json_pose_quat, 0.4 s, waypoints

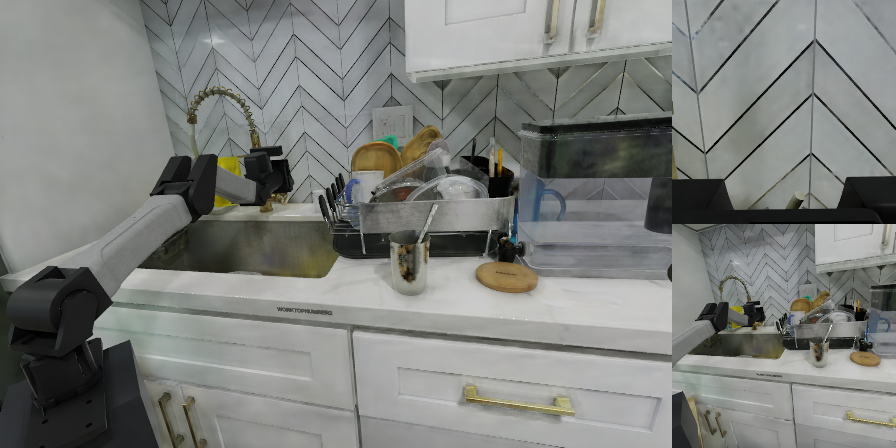R 591 492 342, 78 62 9, 62 -78 1, 27. Camera 99 -477 543, 54 78 -32, 80 -59 -8
{"arm": {"position": [0.591, 0.492, 0.342], "rotation": [0.242, -0.634, -0.224, -0.699], "gripper": 0.027}}

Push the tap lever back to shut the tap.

{"arm": {"position": [0.571, 0.518, 0.351], "rotation": [0.269, -0.623, -0.239, -0.694]}}
